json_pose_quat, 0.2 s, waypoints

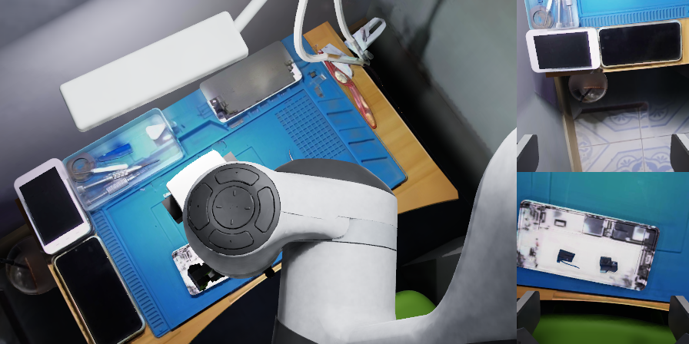R 208 52 107, -1 0 -100, 19 -98 0, 85. L 328 308 314, -1 2 -100, -100 2 1, 85. Camera 142 64 859, 19 -10 -98, -45 -89 0
{"right": {"position": [0.208, 0.052, 0.107], "rotation": [0.001, -0.996, -0.094, 0.003], "gripper": 0.085}, "left": {"position": [0.328, 0.308, 0.314], "rotation": [0.003, -0.701, 0.713, 0.011], "gripper": 0.085}}

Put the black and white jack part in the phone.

{"done": true}
